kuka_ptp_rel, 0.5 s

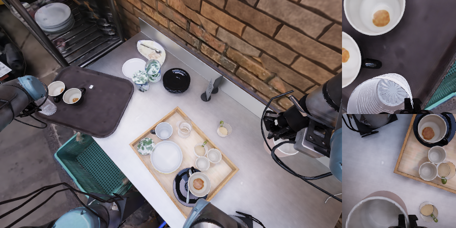R joints 66 -117 109 -82 -92 -1, 324 -272 330, -1 -3 -100, 39 92 -4, 7. L joints 122 -76 112 -131 -90 -80, 398 660 92, 9 4 -100, -92 -37 -10, 4. Camera 165 3 766, 39 5 -92, 13 -99 0

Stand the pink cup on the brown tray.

R: PTP_REL {A1 0.12, A2 0.06, A3 -0.10, A4 0.04, A5 0.02, A6 -0.06}
R: GRIP(0.3)
L: PTP_REL {A1 -0.02, A2 -0.63, A3 -0.45, A4 1.07, A5 0.00, A6 -0.02}
L: GRIP(34.2)
